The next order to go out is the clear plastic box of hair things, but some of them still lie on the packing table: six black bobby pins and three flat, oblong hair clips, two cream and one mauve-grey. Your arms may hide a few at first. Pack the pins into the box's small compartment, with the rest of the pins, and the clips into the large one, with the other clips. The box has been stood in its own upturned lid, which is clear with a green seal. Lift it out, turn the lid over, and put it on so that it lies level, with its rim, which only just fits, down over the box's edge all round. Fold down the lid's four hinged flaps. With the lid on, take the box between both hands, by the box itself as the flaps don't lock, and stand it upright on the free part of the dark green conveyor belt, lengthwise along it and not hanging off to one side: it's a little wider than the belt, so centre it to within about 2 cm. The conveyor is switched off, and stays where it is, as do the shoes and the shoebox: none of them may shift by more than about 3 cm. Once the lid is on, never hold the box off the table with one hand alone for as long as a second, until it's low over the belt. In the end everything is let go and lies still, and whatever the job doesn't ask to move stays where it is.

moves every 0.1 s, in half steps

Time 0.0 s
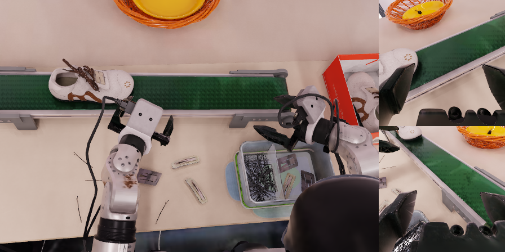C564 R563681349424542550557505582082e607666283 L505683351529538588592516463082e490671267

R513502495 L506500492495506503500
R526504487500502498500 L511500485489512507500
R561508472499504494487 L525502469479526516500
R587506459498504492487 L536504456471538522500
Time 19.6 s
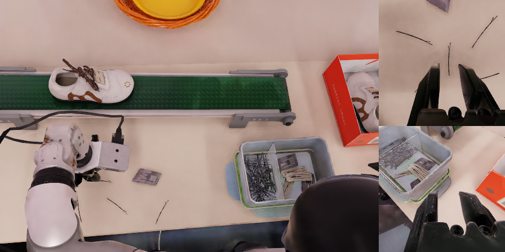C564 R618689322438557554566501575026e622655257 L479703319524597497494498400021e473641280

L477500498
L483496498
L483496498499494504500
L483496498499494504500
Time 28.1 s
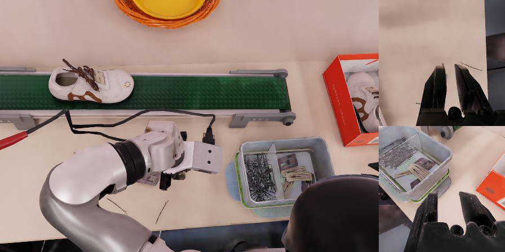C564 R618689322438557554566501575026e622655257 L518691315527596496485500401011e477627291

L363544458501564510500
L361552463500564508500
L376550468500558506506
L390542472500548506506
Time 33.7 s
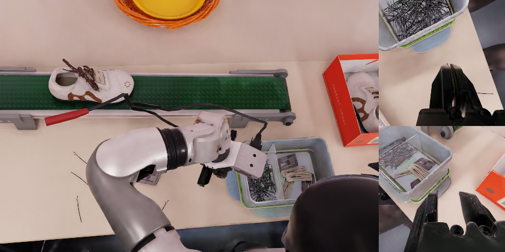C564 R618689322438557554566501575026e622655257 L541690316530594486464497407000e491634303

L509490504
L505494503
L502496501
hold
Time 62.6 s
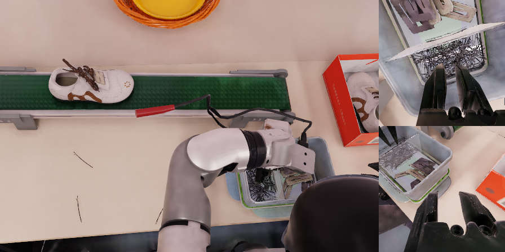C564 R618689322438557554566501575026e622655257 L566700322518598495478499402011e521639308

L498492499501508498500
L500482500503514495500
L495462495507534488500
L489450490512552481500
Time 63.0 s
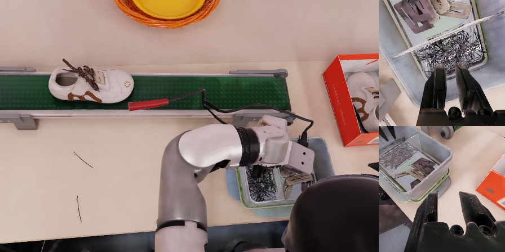C564 R618689322438557554566501575026e622655257 L564696322522597496467503406011e517637309

L468454481512566489500
L461464467509576502500
L439480462509578510500
L422494460507576513500
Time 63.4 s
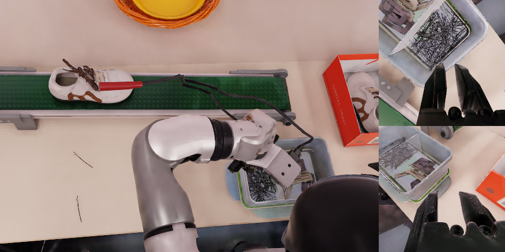C564 R618689322438557554566501575026e622655257 L553690319519598493431508428011e505630309

L412502456506576515500
L414502456506578515500
L413508458508578515500
L413514460508578515500
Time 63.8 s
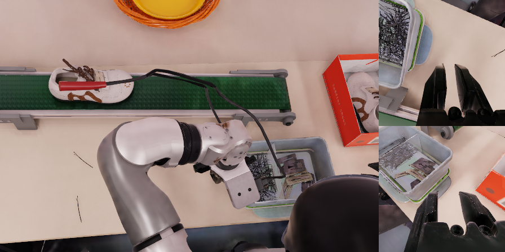C564 R618689322438557554566501575026e622655257 L536691313507599492406504465011e494625305

L416526462507578511500
L418532463506578507500
L421540464505578503505
L423544464503578503505
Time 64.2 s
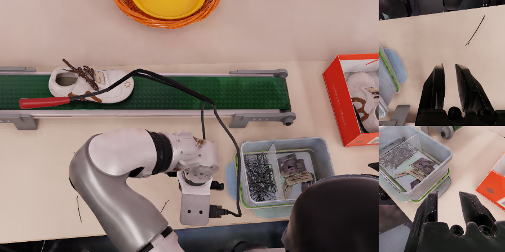C564 R618689322438557554566501575026e622655257 L520696309500600496401501510014e487625300

L432542468503568503500
L441536472501556504500
L459526477500540502500
L473518482499526502500
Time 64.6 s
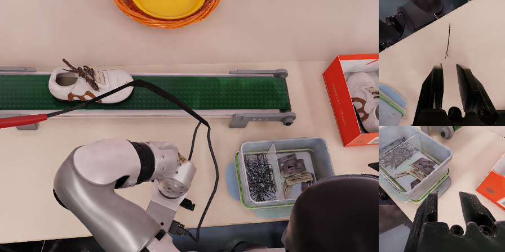C564 R618689322438557554566501575026e622655257 L510701306498600499409498540016e483626297

L486510485498514500500
L495506489496506501500
L498504490
L499504490
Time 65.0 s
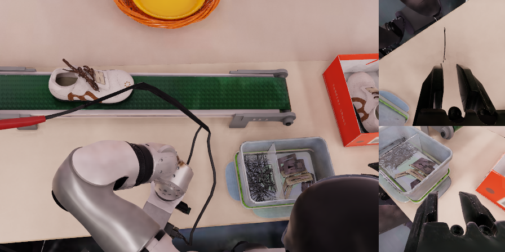C564 R618689322438557554566501575026e622655257 L509702306497600500411498545016e482626296

L499504490
L500504492
L500502494
L501502496
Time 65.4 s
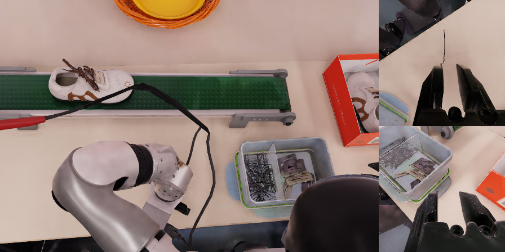C564 R618689322438557554566501575026e622655257 L509702305497600499411498545016e482626296

hold
hold
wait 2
L501514496
L502530491
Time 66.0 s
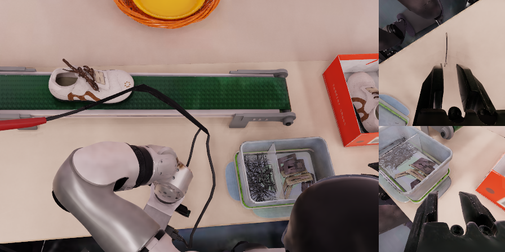C564 R618689322438557554566501575026e622655257 L509704304497600497411499545016e482627297

L500536492
L498534499504502499500
L499526502
L497522505
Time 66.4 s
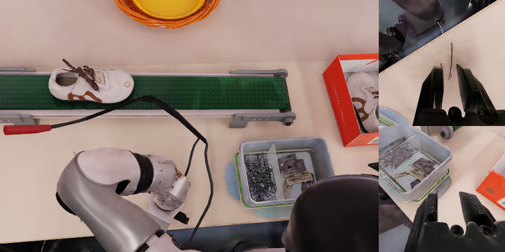C564 R618689322438557554566501575026e622655257 L510709302498600497411500546016e483631297

L497516505
L497512503
L496510499
L495510497
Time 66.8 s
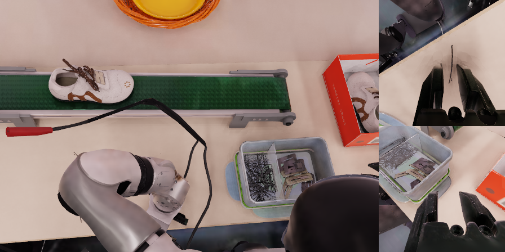C564 R618689322438557554566501575026e622655257 L509712302498600498411499546016e483633297

L496506499500500502484
L495506497500500502484
L490506501501498506495
L486506502501498506500
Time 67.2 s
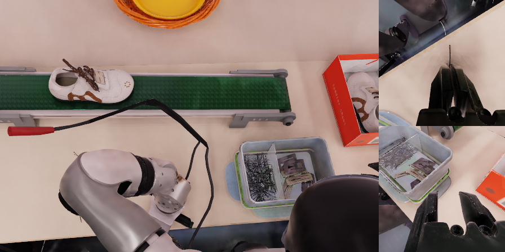C564 R618689322438557554566501575026e622655257 L511712302500600497412502547001e483633297

L486506502501498506500
L486506502501498506500
L486506502501498506499
L486506502
L486506502501498506499
L486506502501498506499
L488488503
L491470504501498506499
L517456508496476499499
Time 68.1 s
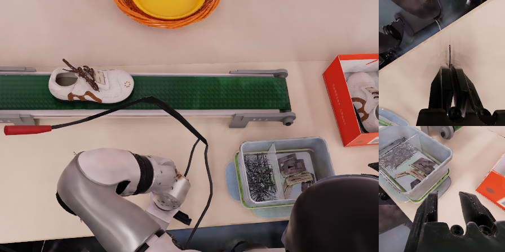C564 R618689322438557554566501575026e622655257 L510709303497600499411498545001e483631297

L541452508488454495499
L558454516485436491499
L566456524483428492499
L569456528483424490499
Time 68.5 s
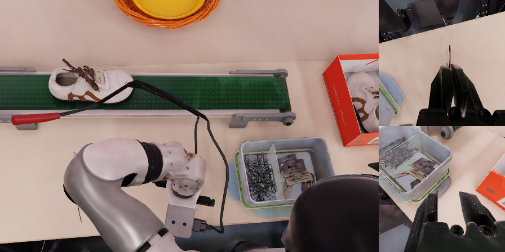C564 R618689322438557554566501575026e622655257 L520701305503600491401504511001e485629299

L571454529483422490499
L570454532485422491499
L570454532485424491499
L561458530488432493499
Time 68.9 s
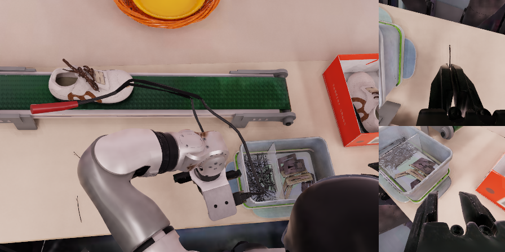C564 R618689322438557554566501575026e622655257 L532695309513598486406508466001e489629302

L552462526490442492499
L536470522493458496499
L525478518495472495499
L516484513499486496499
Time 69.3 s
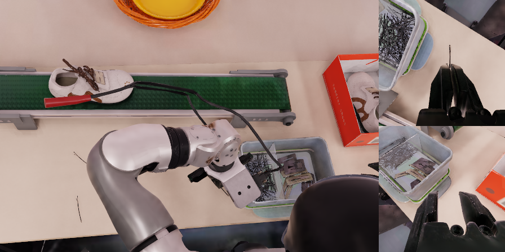C564 R618689322438557554566501575026e622655257 L539691311519597484417507445001e492629304

L508488508501494498499
L506492507
L505492505
L505492505
L506490507
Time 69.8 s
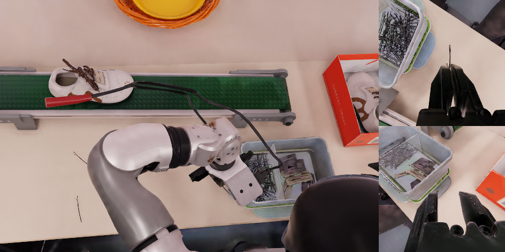C564 R618689322438557554566501575026e622655257 L539691312519597485418508444001e492629304

L503492505
L501496504
hold
hold
L516490506498490499499
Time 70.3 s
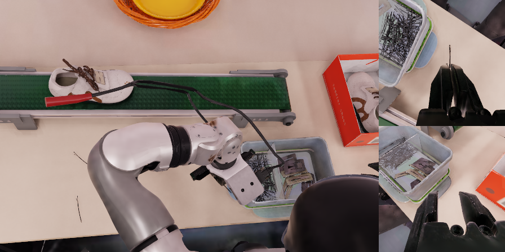C564 R618689322438557554566501575026e622655257 L540690312520597485418508443001e493629304

L530478513496480499499
L570466530491458498499
L600460543489440497499
L607492547484428496499
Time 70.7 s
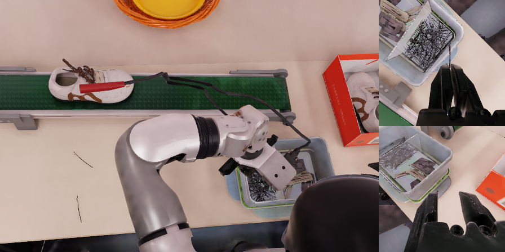C564 R618689322438557554566501575026e622655257 L555685316525596485433506426001e503629308

L591524549484422496499
L553564538486428495499
L517584527491436496499
L498572517496454499499
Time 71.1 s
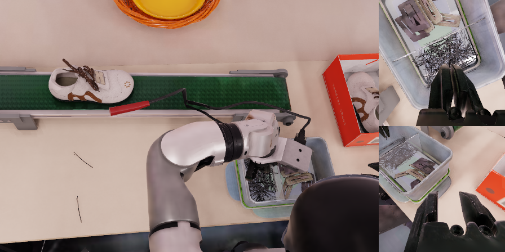C564 R618689322438557554566501575026e622655257 L565696321533594488469499405001e513639309

L499548511498472499499
L500522508500486500514
L501510504502494500511
L502502501502500500507
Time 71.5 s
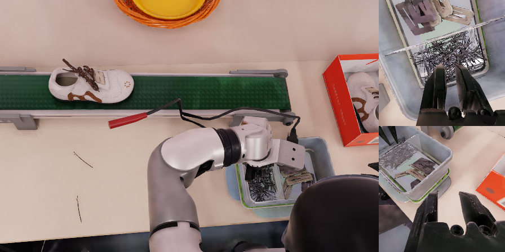C564 R618689322438557554566501575026e622655257 L565700322534594491478499402011e513642308

hold
hold
hold
L500484498503502503500
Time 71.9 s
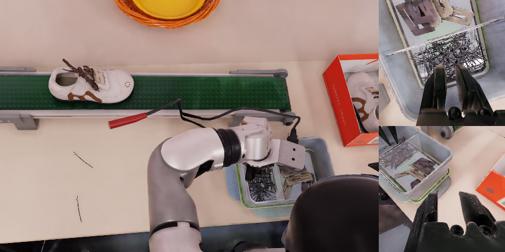C564 R618689322438557554566501575026e622655257 L565700322534594491478499403011e513642308

L500466500503504505500
L475436500507508511500
L453420502508512515500
L407440501511516518500
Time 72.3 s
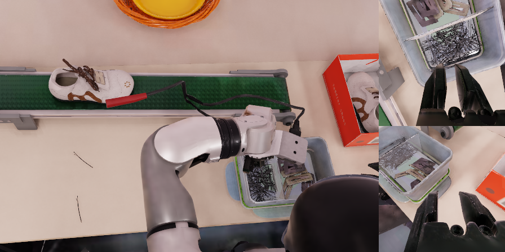C564 R618689322438557554566501575026e622655257 L559689324528596495473503404011e508634309

L377472496511518520500
L355496498511518520500
L358500501513524519500
L358502503513524519500
